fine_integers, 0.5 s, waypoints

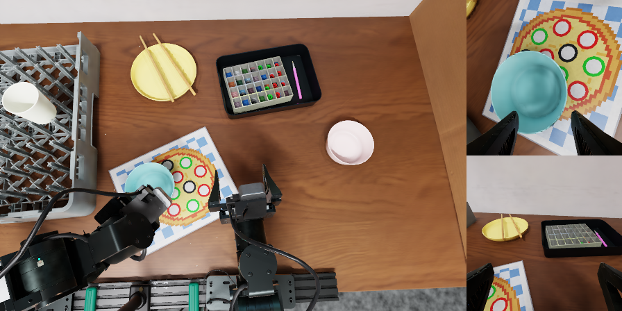R 243 -231 168, 99 10 -12, 10 -99 1, 91. L 192 -31 112, 51 -22 -83, -71 -66 -26, 45. Camera 135 -204 699, 27 -3 -96, -4 -100 2
24300,-23124,16785,-23015,-1211,-20425,9060,19187,-3059,11202,-26912,12876,-8989,4538

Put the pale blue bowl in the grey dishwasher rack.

24301,-23127,16832,-23002,-1208,-20441,9060,18720,-4155,10585,-26682,12996,-9016,4472
